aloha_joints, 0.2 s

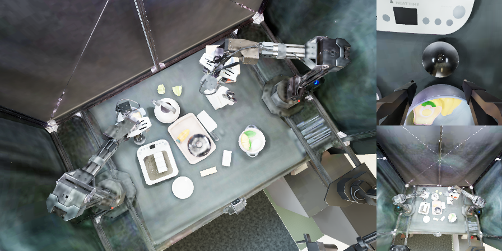R joints -36 -3 9 6 78 -68, 196 -165 209, -1 14 -99, -85 -52 -6, 45. L joints 35 -1 35 6 57 -53, 184 238 58, 8 6 -100, 9 99 6, 60. Camera -83 119 1127, 16 -10 -98, -49 -87 0
[0.608, -0.020, 0.608, 0.108, 0.993, -0.933, 0.99, -0.633, -0.053, 0.151, 0.108, 1.360, -1.195, 0.74]

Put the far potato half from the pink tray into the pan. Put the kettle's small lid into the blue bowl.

[0.591, -0.005, 0.643, 0.118, 0.948, -0.958, 1.00, -0.752, -0.086, 0.198, 0.155, 1.350, -1.191, 0.00]
